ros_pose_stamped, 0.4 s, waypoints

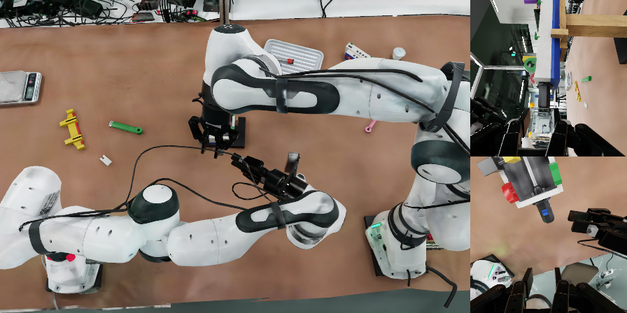R 174 67 326, -39 18 -91, -41 -91 -1, 35. L 187 -5 233, 57 82 -1, 3 -3 -100, 37. Camera -271 20 1221, 43 -2 -90, -4 -100 0
right_pose: {position: {x: 0.1740, y: 0.0672, z: 0.3263}, orientation: {x: -0.954, y: 0.205, z: 0.212, w: 0.049}}
right_gripper: {position: 0.0351}
left_pose: {position: {x: 0.1872, y: -0.0046, z: 0.2331}, orientation: {x: -0.681, y: 0.200, z: -0.224, w: 0.668}}
left_gripper: {position: 0.0373}

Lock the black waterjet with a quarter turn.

right_pose: {position: {x: 0.1749, y: 0.0653, z: 0.3271}, orientation: {x: -0.954, y: 0.205, z: 0.212, w: 0.049}}
right_gripper: {position: 0.0356}
left_pose: {position: {x: 0.1853, y: -0.0007, z: 0.2316}, orientation: {x: -0.682, y: 0.202, z: -0.215, w: 0.669}}
left_gripper: {position: 0.0377}
